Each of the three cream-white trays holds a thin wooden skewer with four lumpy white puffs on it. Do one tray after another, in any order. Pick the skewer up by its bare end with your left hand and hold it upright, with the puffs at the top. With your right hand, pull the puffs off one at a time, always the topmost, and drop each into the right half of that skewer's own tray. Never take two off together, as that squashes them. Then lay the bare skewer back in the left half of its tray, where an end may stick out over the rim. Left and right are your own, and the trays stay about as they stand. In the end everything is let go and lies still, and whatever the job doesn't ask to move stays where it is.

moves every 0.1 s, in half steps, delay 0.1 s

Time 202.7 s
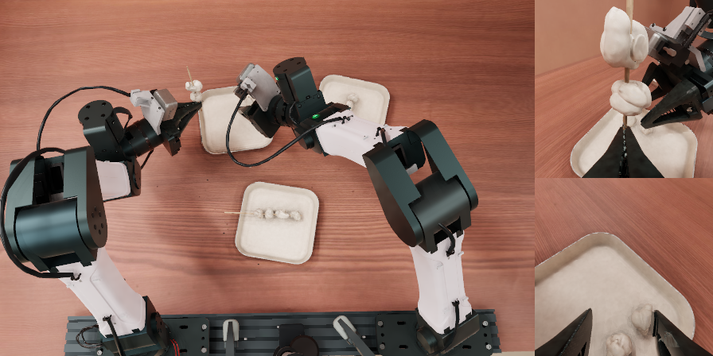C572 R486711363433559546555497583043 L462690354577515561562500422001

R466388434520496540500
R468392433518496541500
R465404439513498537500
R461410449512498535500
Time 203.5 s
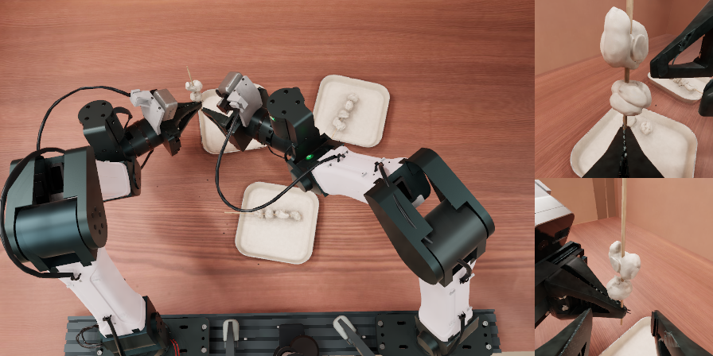C572 R471686351417522552553499585043 L462690354577515561562500422001

R481466514502504503500
R481480514
R487492510
R490500511
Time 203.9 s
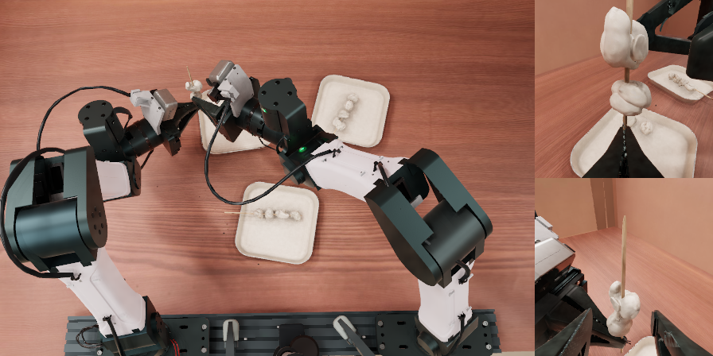C572 R467680354417518553554499584043 L462690354577515561562500422001

R489504509
R487502510
R486500508499502498495
R487498510499502498495
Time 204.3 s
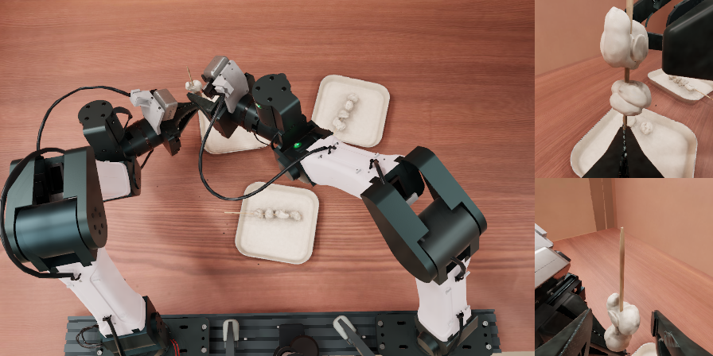C572 R465679355417519553554499584042 L462690354577515561562500422001

R487498510
R491500508
R496502505
R499506503
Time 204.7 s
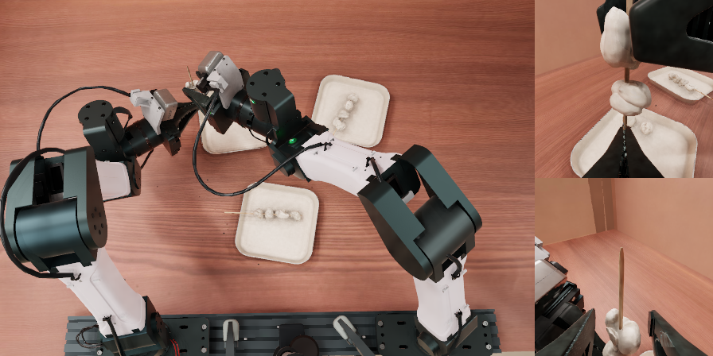C572 R463678356417518553554499584039 L462690354577515561562500422001

R499508503
R499506503
R500506500
R501504502
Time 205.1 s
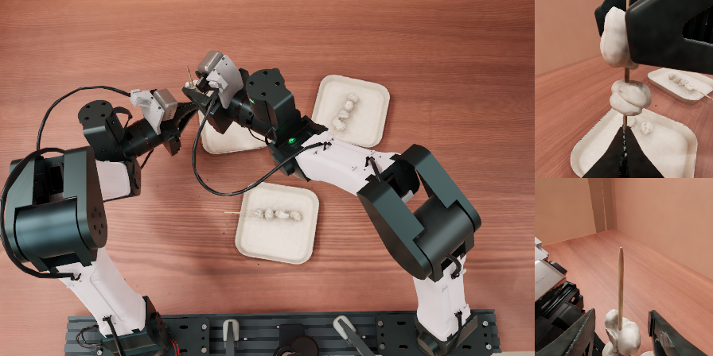C572 R463678357417519553554499584039 L462690354577515561562500422001

R500504500
R500504500
R500504500
R500504500
R501506502
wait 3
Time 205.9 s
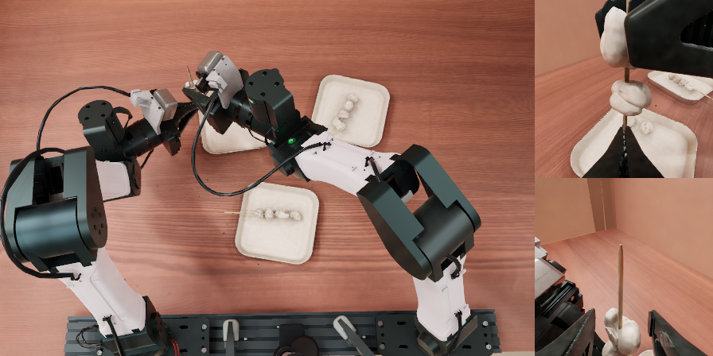C572 R463679357418519554554499584039 L462690354577515561562500422001

R500502500500500500495
R500502500500500500495
R500502500500500500495
R500502500500500500495
R500502500500500500495
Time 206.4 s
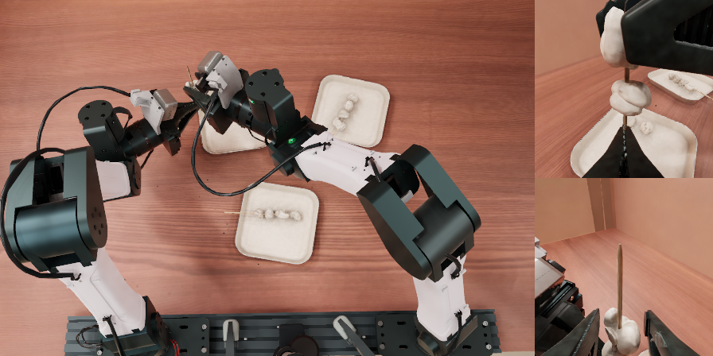C572 R463679357418519554554499584031 L462690354577515561562500422001

R500502500500500500495
R500500500500500500495
R500500500500500500495
R500500500500500500495
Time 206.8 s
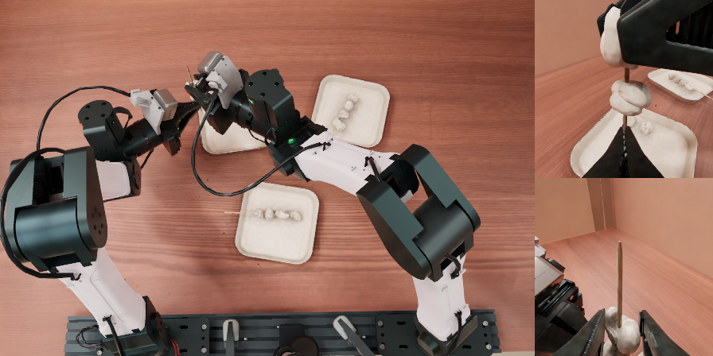C572 R463679357418519554554499584024 L462690354577515561562500422001

R500500500500500500495
R500498500500500500495
R500500500500500500495
R500500500500500500495
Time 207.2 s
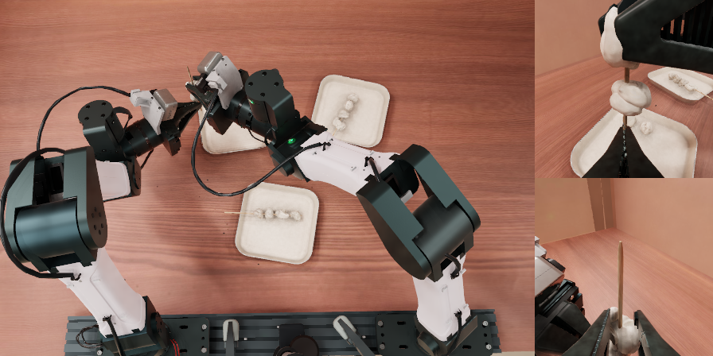C572 R463679357418519554554499584017 L462690354577515562562500422001

R501500502500502500495
R501500502500502500495
R501500502500502500495
R501498502500500500495
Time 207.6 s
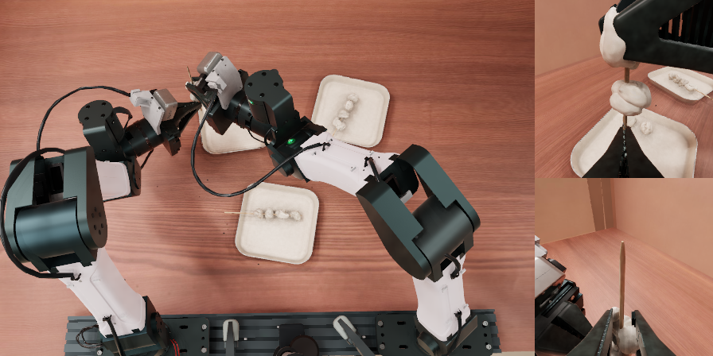C572 R463679356418519554554499584016 L462690354577515562562500422001

R503468501500500500509
R503436501
R503404501
R504370500509500506500
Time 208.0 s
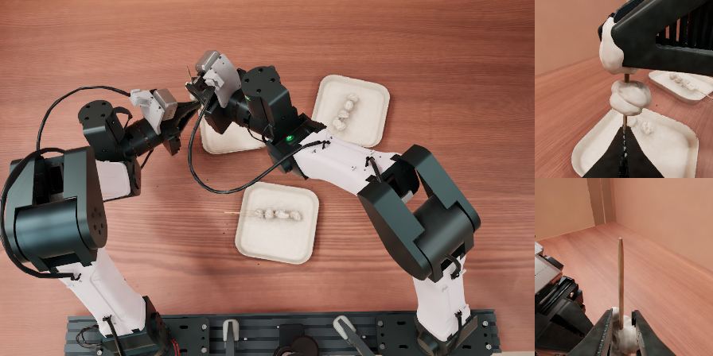C572 R463680357419525553555500584016 L462690355577515562563500422001

R506340499514500510500
R504350500516500514500
R504332500519500516500 L500508500
R504348500520500518500 L500510500
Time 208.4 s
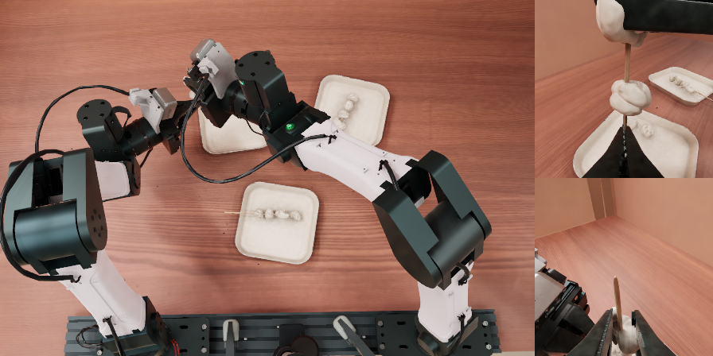C572 R463674356420531551555502584016 L462689354577514562562501422001

R504342500522500520500 L502510499
R506342499520500518500 L502510499
R508354497520500518500 L501510497
R511356495520500518500 L501510497
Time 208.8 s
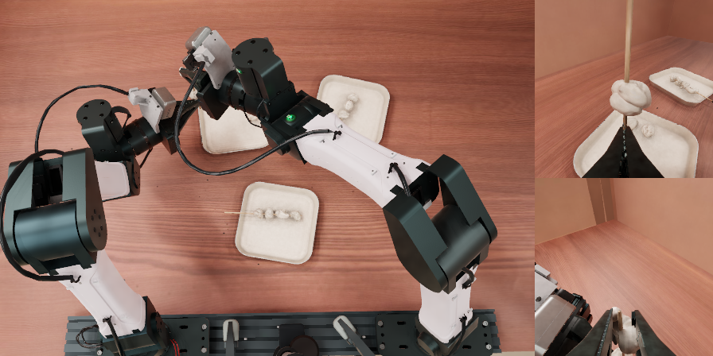C572 R463668357420531551555502584016 L462689355577514562563500422001

R515360493520500518500 L501510497
R528364485519500516500 L502510499
R539366476519500516500 L502510499
R561386465516500511500 L500510500
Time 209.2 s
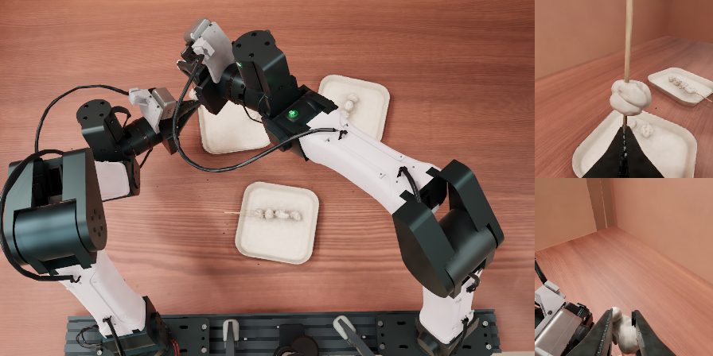C572 R463660356419528552555502584016 L462689354578514561562501421001

R579414456511500507500 L498510504
R575488465501500494500 L498510504
R564552486492500484500 L498510504
R550588497489498479500 L498510504
